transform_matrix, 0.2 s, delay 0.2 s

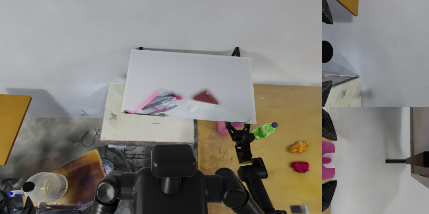R 411 -396 241, 99 1 -12, 1 -100 -1, 73. L -32 697 337, 97 2 -25, 2 -100 -1, 94. Camera -2 25 1338, 38 2 -92, 2 -100 -1
right matrix: 0.120 0.011 0.993 0.411 -0.005 -1.000 0.011 -0.396 0.993 -0.006 -0.120 0.241; gripper: 0.073
left matrix: 0.253 0.016 0.967 -0.032 -0.008 -1.000 0.019 0.697 0.968 -0.013 -0.252 0.337; gripper: 0.094

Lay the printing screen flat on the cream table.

right matrix: 0.123 0.011 0.992 0.400 0.002 -1.000 0.011 -0.395 0.992 0.001 -0.123 0.265; gripper: 0.094
left matrix: 0.252 0.015 0.968 -0.032 -0.008 -1.000 0.018 0.697 0.968 -0.013 -0.252 0.337; gripper: 0.095
